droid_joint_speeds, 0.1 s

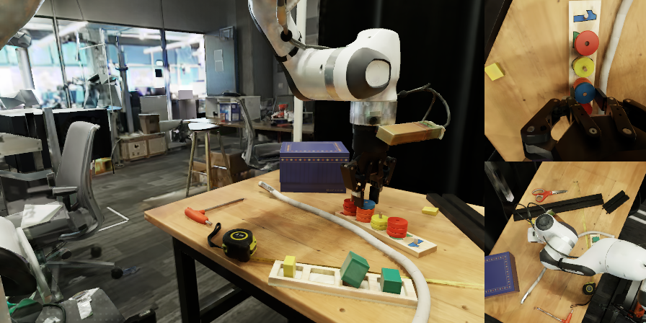R joints 15 37 -13 -95 11 131 -80, 683 42 58, 0 1 -100, -97 24 0, 36. Camera 67 -297 316, 61 76 -24, 77 -63 -4

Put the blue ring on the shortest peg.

[0.01, -0.07, -0.01, -0.01, -0.02, -0.06, 0.01, 1.00]
